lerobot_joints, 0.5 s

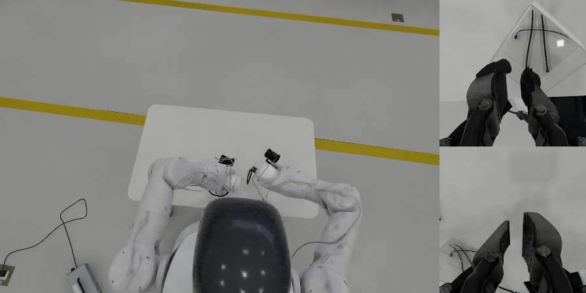R joints -11 -63 -31 -82 81 43 -14, 479 -143 97, 35 2 -94, -45 -87 -19, 12. L joints 0 -95 53 -75 -59 42 -20, 415 63 90, 22 17 -96, -25 -94 -22, 10. Camera 26 37 1359, 42 3 -91, 10 -99 2
{"right_j1.pos": -10.8, "right_j2.pos": -62.9, "right_j3.pos": -31.0, "right_j4.pos": -81.7, "right_j5.pos": 80.6, "right_j6.pos": 42.9, "right_j7.pos": -14.2, "right_grip.pos": 10, "left_j1.pos": 0.2, "left_j2.pos": -95.2, "left_j3.pos": 52.7, "left_j4.pos": -75.3, "left_j5.pos": -59.4, "left_j6.pos": 42.2, "left_j7.pos": -19.9, "left_grip.pos": 9}

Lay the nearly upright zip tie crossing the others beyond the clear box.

{"right_j1.pos": -5.8, "right_j2.pos": -64.7, "right_j3.pos": -37.9, "right_j4.pos": -82.4, "right_j5.pos": 81.2, "right_j6.pos": 42.8, "right_j7.pos": -11.1, "right_grip.pos": 10, "left_j1.pos": 2.3, "left_j2.pos": -98.7, "left_j3.pos": 54.9, "left_j4.pos": -70.5, "left_j5.pos": -58.1, "left_j6.pos": 40.4, "left_j7.pos": -22.6, "left_grip.pos": 8}
